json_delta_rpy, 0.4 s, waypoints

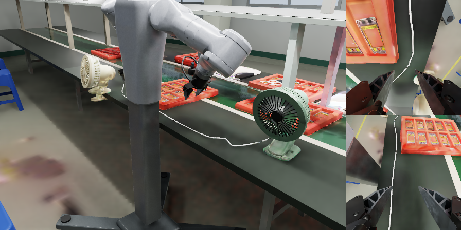R 188 -100 135, 8 53 -85, 100 -2 8, 58. L 150 415 94, 6 41 -91, -100 2 -6, 47. Camera -651 -1021 577, 57 72 -40, 78 -62 0

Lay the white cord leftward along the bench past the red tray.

{"right": {"position": {"x": 0.2, "y": -0.2, "z": 0.1}, "rotation": {"roll": 0.0, "pitch": 0.1, "yaw": 0.0}, "grip": 0.73}, "left": {"position": {"x": 73.6, "y": 2.3, "z": 73.0}, "rotation": {"roll": 0.8, "pitch": -0.8, "yaw": -0.8}, "grip": 0.70}}
